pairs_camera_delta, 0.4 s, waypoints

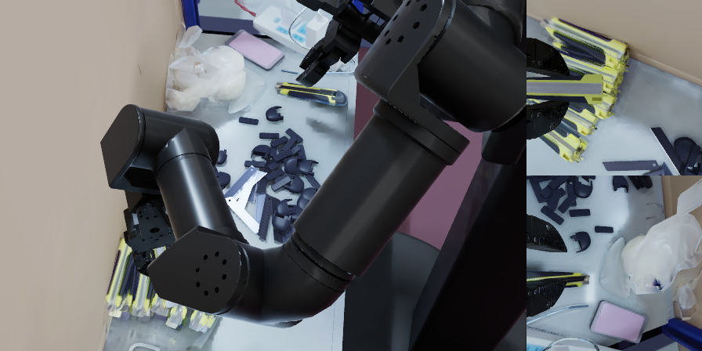R 86 -208 1377, -49 40 78, 23 -80 55, 33. L -167 149 1134, 0 57 82, 96 -23 16, 31. Camera 1107, 0 -57 -82

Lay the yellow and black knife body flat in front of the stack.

R: position x=+0 y=+0 z=+0 rotation rx=-0.1 ry=-0.1 rz=+0.0 grip=-1 | L: position x=+151 y=+46 z=-23 rotation rx=+0.2 ry=+11.1 rz=+15.7 grip=-14
